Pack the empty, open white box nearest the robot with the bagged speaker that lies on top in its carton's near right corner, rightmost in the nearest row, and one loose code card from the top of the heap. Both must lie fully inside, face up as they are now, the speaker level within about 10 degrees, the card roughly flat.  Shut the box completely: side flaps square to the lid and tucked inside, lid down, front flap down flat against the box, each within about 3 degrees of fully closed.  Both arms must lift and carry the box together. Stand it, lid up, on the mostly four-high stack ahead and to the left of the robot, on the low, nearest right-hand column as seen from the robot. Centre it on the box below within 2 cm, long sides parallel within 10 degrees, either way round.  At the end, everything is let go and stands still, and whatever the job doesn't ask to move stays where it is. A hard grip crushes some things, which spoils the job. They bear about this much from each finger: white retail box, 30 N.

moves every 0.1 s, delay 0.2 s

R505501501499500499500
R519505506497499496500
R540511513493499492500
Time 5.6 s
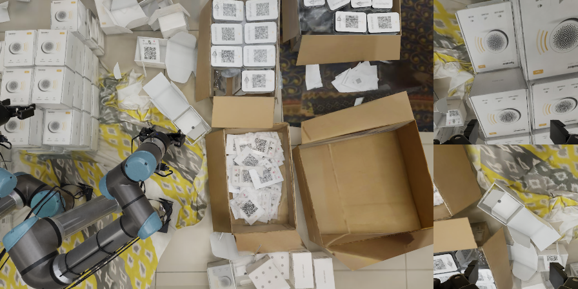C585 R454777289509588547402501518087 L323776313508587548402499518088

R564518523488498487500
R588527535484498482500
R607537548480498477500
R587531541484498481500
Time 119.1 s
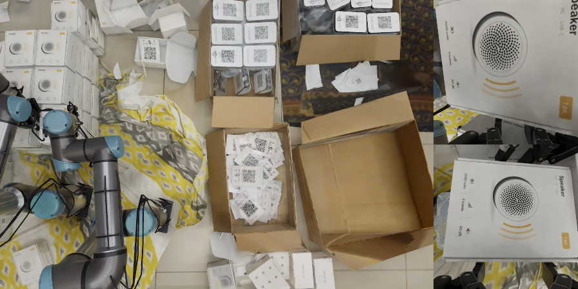C585 R356809297475596513502488599073 L321807296518587454502546589031

L498475501
L498475501
R499500500 L498477500
R493500500 L496479500
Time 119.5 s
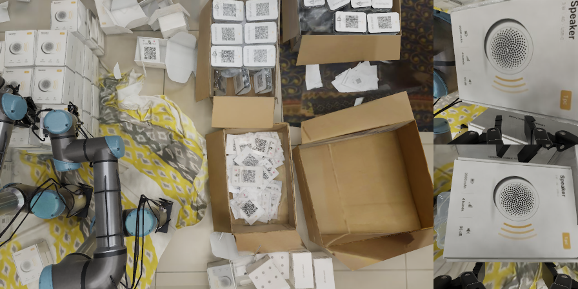C585 R357809297475596512502488599073 L321802296518587454502546589031

R487500501 L494481500
R487500501 L494485501
R483499501 L493486501
R481499501 L492485501
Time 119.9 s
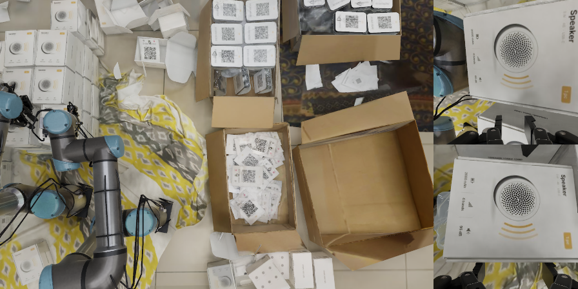C585 R355809297475596512502488599073 L320797296518587454502546589031

R484499501 L493488501
R482499501 L492487500
R481499501 L491486500
R484499501 L493489500
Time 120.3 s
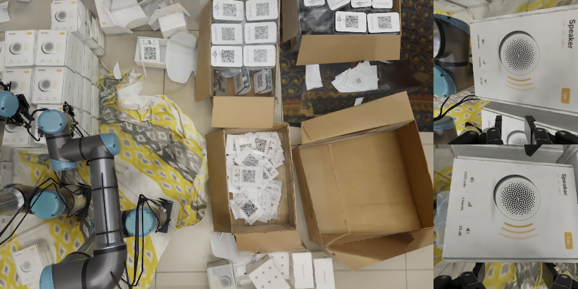C585 R351809297475596512502488599073 L318794296518587454502546589031

R492497501 L492486501
R501495500 L491484501
R506494500 L491484501
R508489500 L490482501
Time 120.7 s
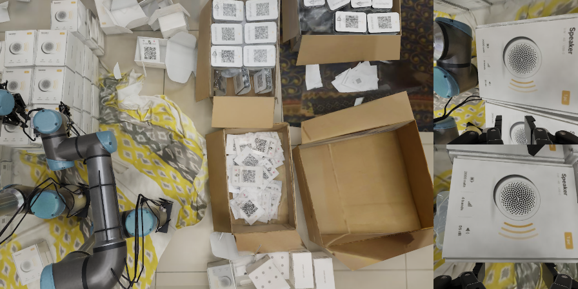C585 R348809298475596512502488599073 L316791296518587454502546589031

R508484500 L490480501
R507483500 L491481500
R505482500 L492484500
R504483500 L494488500
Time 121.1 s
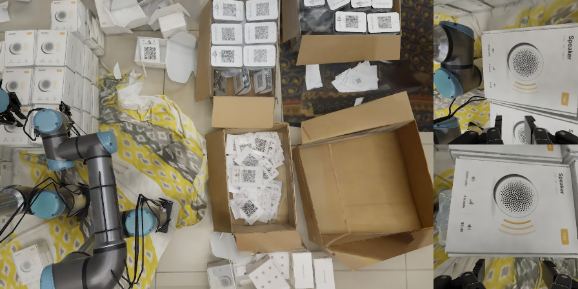C585 R350807297475596512502488599073 L314787297518587454502546589031

R503484500 L495491500
R502486500 L496493500
R502487500 L497494500
R502488500 L497495500
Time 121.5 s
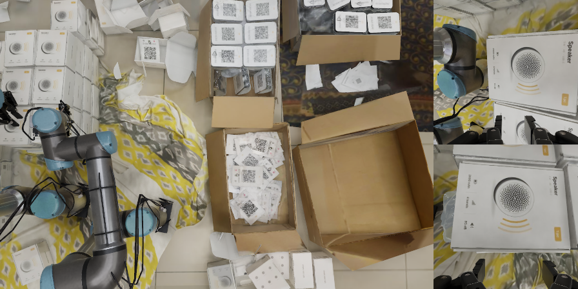C585 R351803297475596512502488599073 L313784296518587454502546589031

R502489500 L497495500
R502489500 L497496500
R501490500 L498496500
R501491500 L498496500
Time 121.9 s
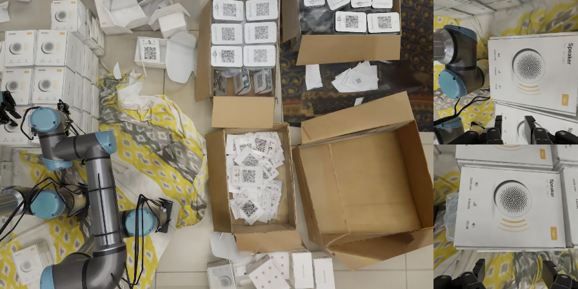C585 R351800297475596512502488599073 L313783296518587454502546589031

R501492500 L498496501
R501493500 L498497501
R501493500 L498497501
R501493500 L498497500
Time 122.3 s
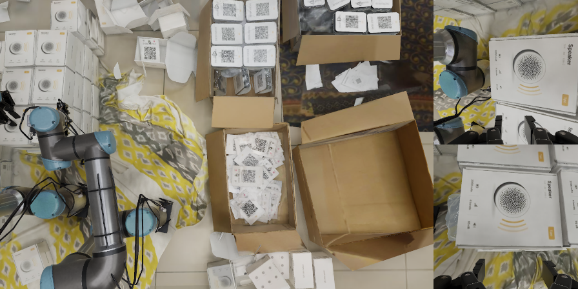C585 R352799297475596512502488599073 L312783297518587454502546589031

R501494500 L498497500
R501494500 L498497500
R501494500 L498497500
R501494500 L498498500
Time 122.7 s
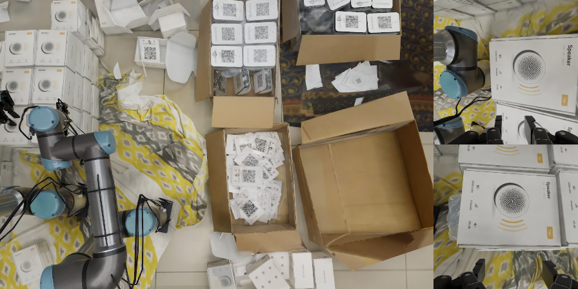C585 R352798297475596512502488599073 L312782297518587454502546589031

R501494500 L499498500
R500494500 L499498500
R500494500 L499498500
R500494500 L499498500
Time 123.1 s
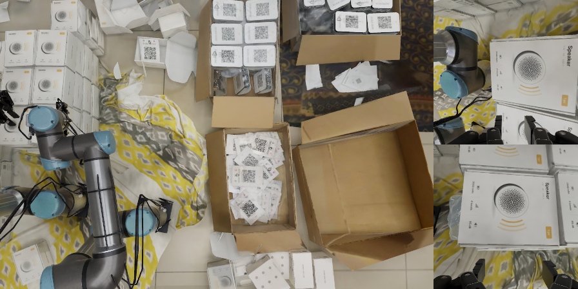C585 R352797297475596512502488599073 L312782297518587454502546589031

R500495500 L499498500
R500496500
R500497500
R500498500
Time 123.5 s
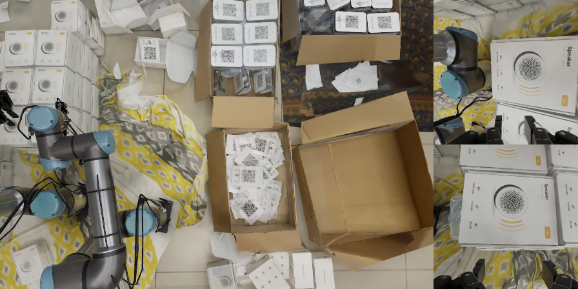C585 R352796297475596512502488599073 L311781297518587455502546589031

R500498500
hold
hold
hold
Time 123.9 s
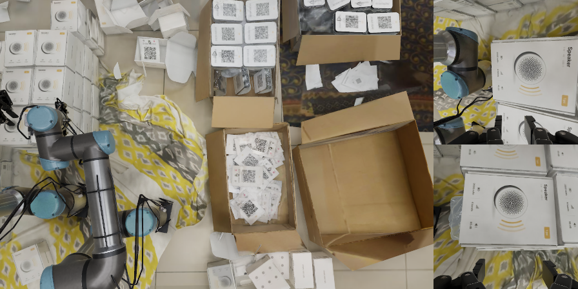C585 R352795297475596512502488599073 L311781297518587455502546589031

hold
hold
hold
hold
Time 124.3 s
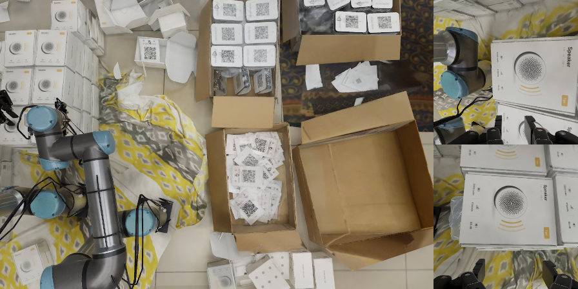C585 R352795297475596512502488599073 L311781297518587455502546589031

hold
hold
hold
hold
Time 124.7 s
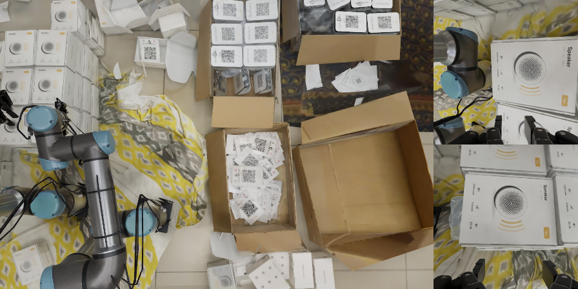C585 R352795297475596512502488599073 L311781297518587455502546589031

hold
hold
hold
hold
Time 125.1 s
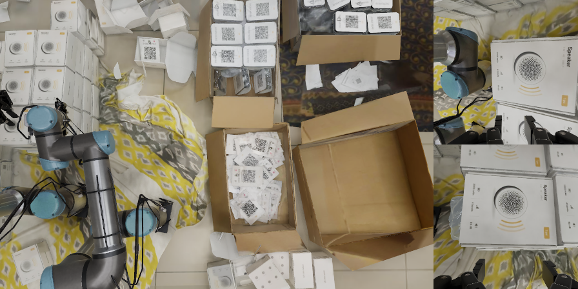C585 R352795297475596512502488599073 L311781297518587455502546589031

done
